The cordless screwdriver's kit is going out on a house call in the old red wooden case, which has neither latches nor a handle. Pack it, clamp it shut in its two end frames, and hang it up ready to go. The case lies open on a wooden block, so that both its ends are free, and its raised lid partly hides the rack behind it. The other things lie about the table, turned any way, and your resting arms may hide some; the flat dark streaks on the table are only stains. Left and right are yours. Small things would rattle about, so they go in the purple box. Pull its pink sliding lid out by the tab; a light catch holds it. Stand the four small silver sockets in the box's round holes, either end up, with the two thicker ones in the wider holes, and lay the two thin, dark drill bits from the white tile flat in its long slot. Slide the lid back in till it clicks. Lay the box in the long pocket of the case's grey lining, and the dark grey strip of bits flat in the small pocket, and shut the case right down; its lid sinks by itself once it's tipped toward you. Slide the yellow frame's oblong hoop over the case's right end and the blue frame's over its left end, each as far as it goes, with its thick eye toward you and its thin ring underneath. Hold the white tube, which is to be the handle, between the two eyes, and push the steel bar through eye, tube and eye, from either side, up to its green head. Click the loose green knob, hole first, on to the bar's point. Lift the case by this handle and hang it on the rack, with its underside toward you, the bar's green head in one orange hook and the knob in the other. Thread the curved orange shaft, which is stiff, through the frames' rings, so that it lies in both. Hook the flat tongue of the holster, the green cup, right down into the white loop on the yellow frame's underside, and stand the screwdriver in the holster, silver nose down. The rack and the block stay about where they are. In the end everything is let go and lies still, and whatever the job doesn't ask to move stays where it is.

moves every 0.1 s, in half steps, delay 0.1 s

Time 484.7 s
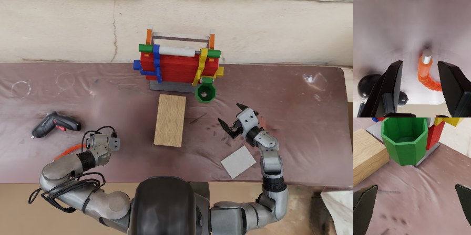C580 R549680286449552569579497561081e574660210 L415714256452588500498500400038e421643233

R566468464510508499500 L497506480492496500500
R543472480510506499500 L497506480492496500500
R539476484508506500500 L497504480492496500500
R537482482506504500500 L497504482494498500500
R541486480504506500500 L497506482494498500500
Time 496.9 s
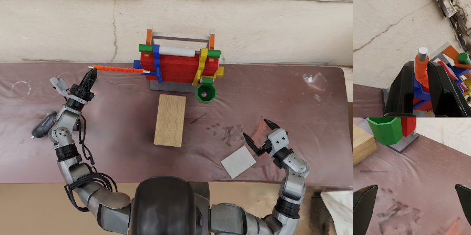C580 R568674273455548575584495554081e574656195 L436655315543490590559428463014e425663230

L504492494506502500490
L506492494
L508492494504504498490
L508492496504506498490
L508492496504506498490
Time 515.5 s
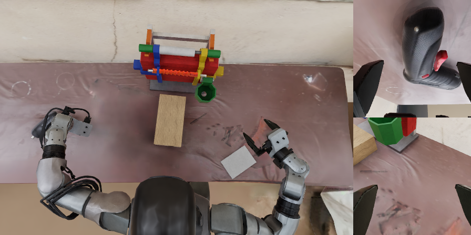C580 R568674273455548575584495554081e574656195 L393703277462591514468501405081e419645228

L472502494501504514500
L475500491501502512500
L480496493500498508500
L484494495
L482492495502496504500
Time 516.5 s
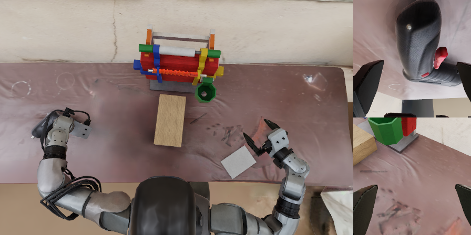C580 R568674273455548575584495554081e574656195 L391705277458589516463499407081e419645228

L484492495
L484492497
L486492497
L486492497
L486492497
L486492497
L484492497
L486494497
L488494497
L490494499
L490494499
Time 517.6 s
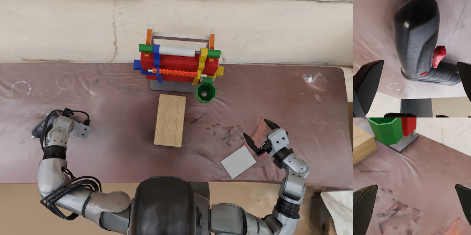C580 R568674273455548575584495554081e574656195 L390705276457589515464499407081e419645228

L490494499
L490494499
L490494499
L492494498
L492496498
L492496498
L490500499
L488504499
L486508501
L488512501
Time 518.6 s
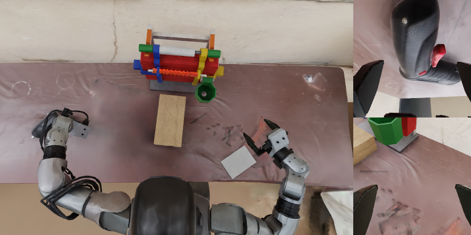C580 R568674273455548575584495554081e574656195 L389705276456589515465499406081e419646228

L486510501
L486508499
L488508501
L488508499
L488510501500498500500
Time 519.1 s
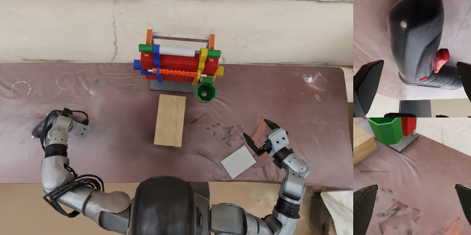C580 R568674273455548575584495554081e574656195 L388708277456589515465499406081e420648230

L486510499
L486510501
L486508497
L486508499
L486510499498498500500
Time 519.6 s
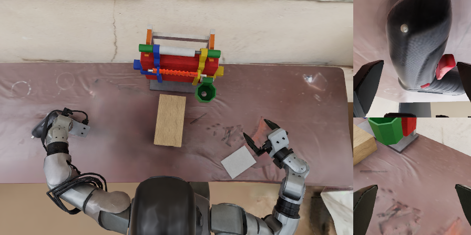C580 R568674273455548575584495554081e574656195 L386710278457589515466499406081e422650232

L486510499
L486512497
L482510495
L486506495
L488502493
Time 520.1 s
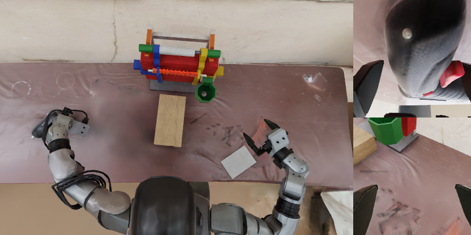C580 R568674273455548575584495554081e574656195 L385713279457589515466499406081e424652235

L492500494
L492498494
L494500494
L496498496
L496498496
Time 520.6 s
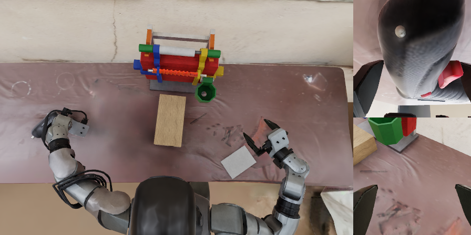C580 R568674273455548575584495554081e574656195 L384713278457589514466499406081e424653236

L496498496
L494498496
L492498494
L494498494
L494500496
L494498496
L494498494
L496498496
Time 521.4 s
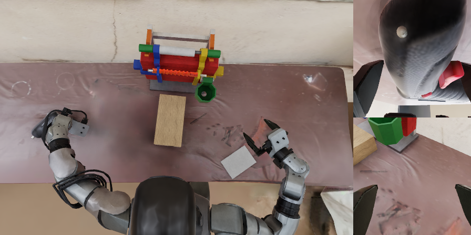C580 R568674273455548575584495554081e574656195 L384713278457589514466499406081e424653236

L494498496
L494500494
L494500494
L494500496
L494500494
L494500494
L496498496
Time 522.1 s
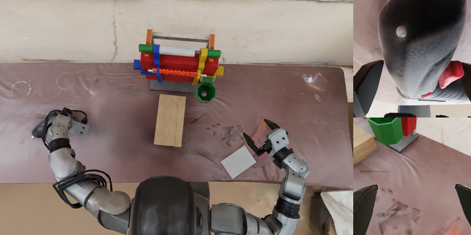C580 R568674273455548575584495554081e574656195 L384713278457589514466499406081e424653236

L494498494
L496498496
L494498494
L494498494
L494498494500496502460
L492500494500496502460
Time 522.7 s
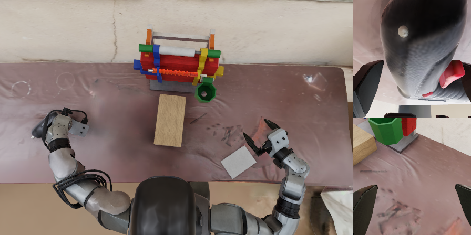C580 R568674273455548575584495554081e574656195 L385713279457589515466499406075e424653236

L492500494500496502460
L492500492498496500460
L491498490498498502460
L491498490498498502460
L494500492498498502460
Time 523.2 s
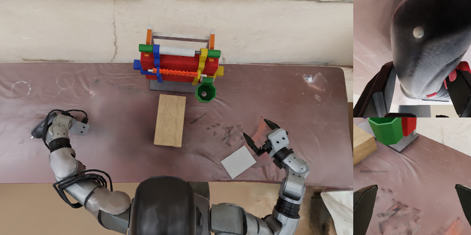C580 R568674273455548575584495554081e574656195 L385713279457589515466499406049e424653236

L492498492
L492498492
L492498494
L492498494
L492500492
L494498492
L494498494
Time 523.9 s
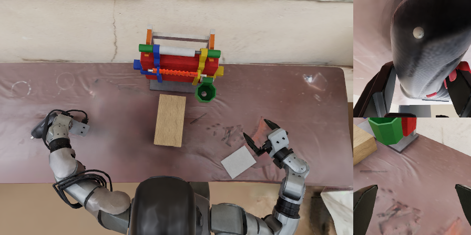C580 R568674273455548575584495554081e574656195 L385713279457589515466499406049e424653236

L494498494
L492498494
L492498494
L492498492
L492500494
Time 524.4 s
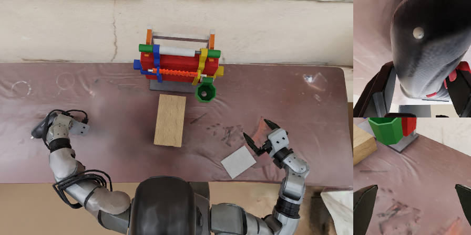C580 R568674273455548575584495554081e574656195 L385713279457589515466499406049e424653236

L492498494
L492498492
L494500492
L492498492
L492498492
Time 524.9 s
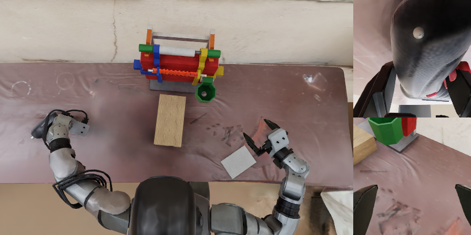C580 R568674273455548575584495554081e574656195 L385713279457589515466499406049e424653236

L492498492
L492498492
L492498492
L492498492
L492498492
L492498492
L492498494
L494498494
L494498494
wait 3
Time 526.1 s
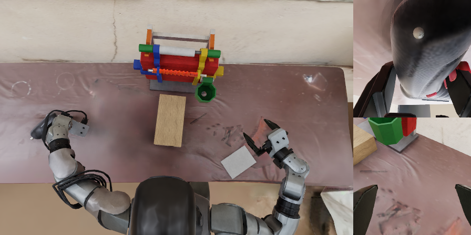C580 R568674273455548575584495554081e574656195 L384713278457589514466499406049e424652235

L498478506502498500490
L499458514504498502490
L513442523508500500490
L530436530514504495490
L555444525515508487490
L579458520515514479490
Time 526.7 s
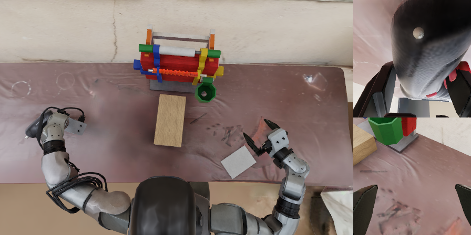C580 R568674273455548575584495554081e574656195 L386704279456589516467500406049e421647232

L585464517515514477490
L589462521517514475490
L589460519517514475490
L589456517517514475490
L567466516513510481490
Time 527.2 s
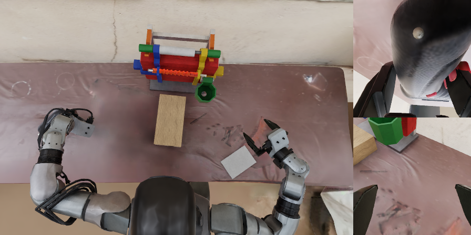C580 R568674273455548575584495554081e574656195 L401697279472593525460512409049e418640224

L569466516515510481490
L571462514515512479490
L583454513517514477490
L567464516515512481490
L567464514515512481490
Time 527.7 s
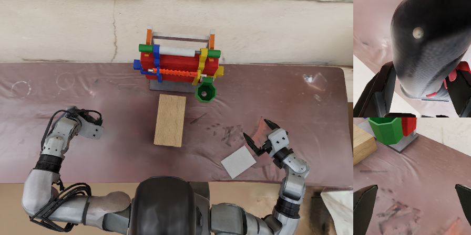C580 R568674273455548575584495554081e574656195 L415691280487594532455523414049e417634221

L573460514515512479490
L585452513517514477490
L569462514515512481490
L567458514517512481490
L573456516517512479490
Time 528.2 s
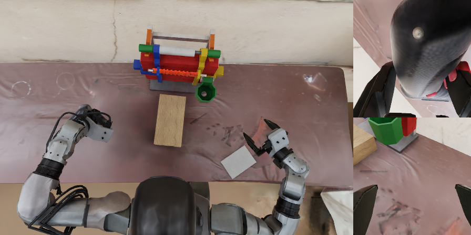C580 R568674273455548575584495554081e574656195 L428685279501593538453534418049e418630218

L587448515519514477490
L569458514515512481490
L567458512515512483490
L571454512517512481490
L585448513519514477490
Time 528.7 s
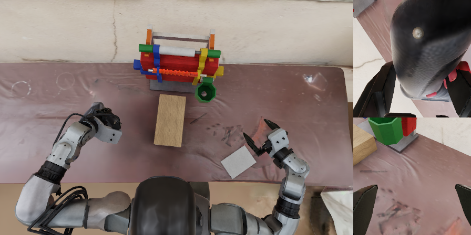C580 R568674273455548575584495554081e574656195 L442679280515589543452545424049e418629218

L567458512515512481490
L569458510515512481490
L575454510517512479490
L589446509519516475490
L567456510515512481490
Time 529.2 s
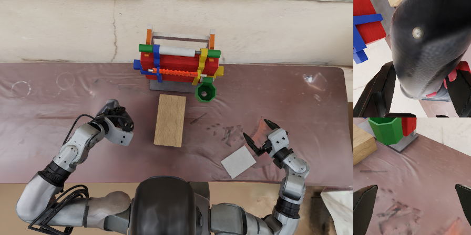C580 R568674273455548575584495554081e574656195 L456672280530583547454556431049e418630219

R496492500506496504500 L565456508515512481490
R490484501512492507500 L571454508517512479490
R486476501517490509500 L587448507519516475490
R490480501512492507500 L566458506517512481490e504540534
R488478501512492507500 L564458506517510481490e508542540
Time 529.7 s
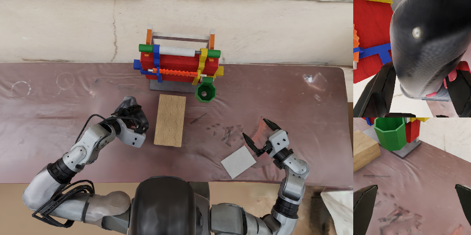C580 R567672273451542576582495556081e573658194 L471666280546574549457567439049e418635224

R484474501515490511500 L567454508519510481490
R482470501519488513500 L581440513523512477490
R486476501515490511500 L561456509517510483490
R488480501513492509500 L556464507515508483490
R488480499513492509500 L564460506517510481490
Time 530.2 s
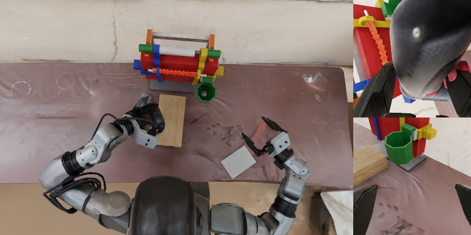C580 R564668273443531576579494561081e572660195 L484660281558564550462576446049e421643234

R486478499513492509500 L584448505521514475490
R490482501510494507500 L560456507517510481490
R494488500506496506500 L560458507517510481490
R496494500 L566454506519510479490
R496496500 L584444505520514473490
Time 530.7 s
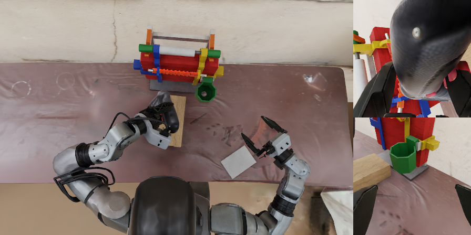C580 R562666273439524576577494563081e571661196 L498655281569554548468583453049e427646242

R496496500 L559454509517508479490
R496496500 L559452509517508479490
R496496500 L567448508519508477490
R498498500 L584438503522514473490
L560450505519508479490
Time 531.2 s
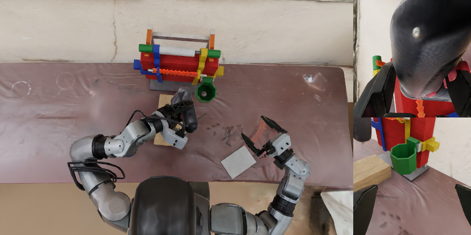C580 R562665273439523576577494564081e571662196 L513649281580541545476589461049e436649250

L556450507519506479490e545512521
L560446503519510477490e547512521
L562442500521510475490
L548448501519508479490
L540454504517506483490
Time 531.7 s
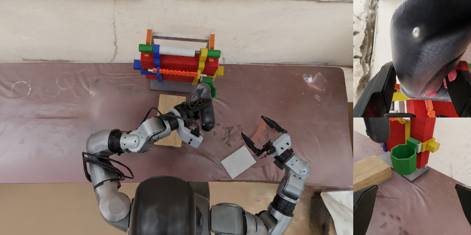C580 R562665273439523576577494564081e571662196 L524645283586529542485593467049e446651254

L538458504517508483490
L532462506515506485490
L526464503513506485490
L518468501513506489490
L514468501513504489490
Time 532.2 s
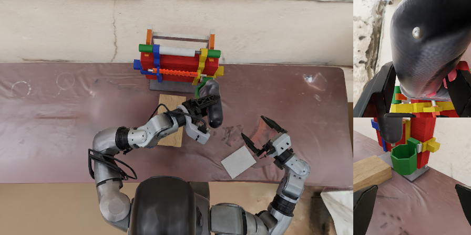C580 R562665273439523576577494564081e571662196 L530644285588524541489595470049e450652256

L510472503511504489490
L510474503509504489490
L510474503509504489490
L510472499510504491490
L512470495510504491490
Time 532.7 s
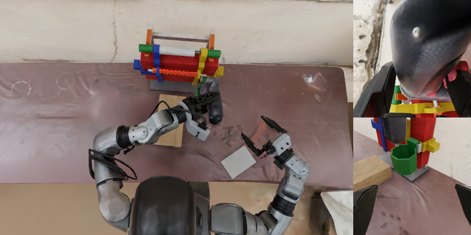C580 R562665273439523576577494564081e571662196 L530645288588523541489595470049e450653255

L512468491512506491490
L512466491511504489490
L511464489511504489490
L510466491509504489490
L509466489509504489490
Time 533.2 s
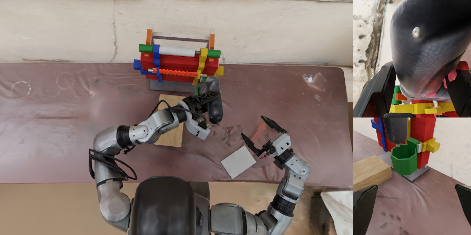C580 R562665273439523576577494564081e571662196 L530645288588523542489595471049e450653255

L511466489509504489490
L509466489510504491490
L509466489510504491490
L509466489510504491490
L511466489510504491490
L511466489509506489490
L511464489509506489490
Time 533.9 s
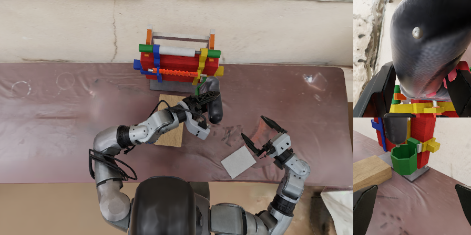C580 R562665273439523576577494564081e571662196 L530646288588523542489595470049e450653255

L511464489509506489490
L510464491509504489490
L509464489509504489490
L509464489509504489490
L509464489509504489490
L509464489509504489490
L510464491509504489490
L508470494510504491490
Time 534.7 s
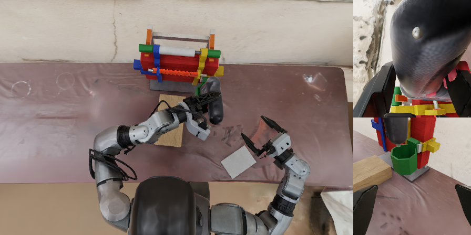C580 R562665273439523576577494564081e571662196 L531645287589522541490595472049e450653255

L506478496506502496490
L504482496506502498490
L504484498
L502486498
L504486498
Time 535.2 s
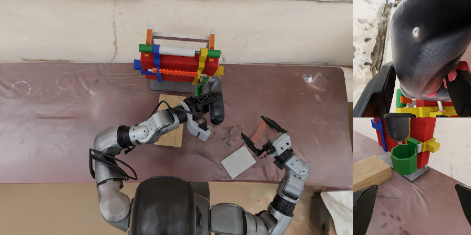C580 R562665273439523576577494564081e571662196 L531643287589520541491596473049e450653256

L504490498506502498490
L504496500506504496490
L504500500508506496490
L504504502506506498490
L504506500506504500490
L504506500506504498490
L504508500506504498490
